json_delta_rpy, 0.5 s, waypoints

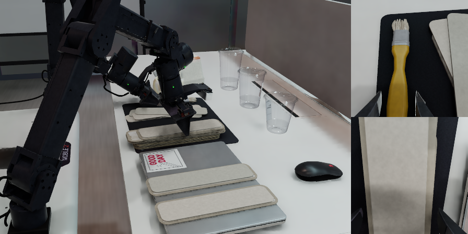R 353 6 43, 24 2 -97, 10 -99 1, 81. L 340 278 12, 81 -6 -58, -8 -100 0, 37. Camera 143 -899 475, 19 90 -40, 98 -21 0

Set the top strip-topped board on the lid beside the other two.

{"right": {"position": {"x": 0.1, "y": -0.2, "z": 0.6}, "grip": 0.72}, "left": {"position": {"x": -1.3, "y": 0.0, "z": -1.2}, "rotation": {"roll": -0.2, "pitch": 0.3, "yaw": -0.3}, "grip": 0.00}}
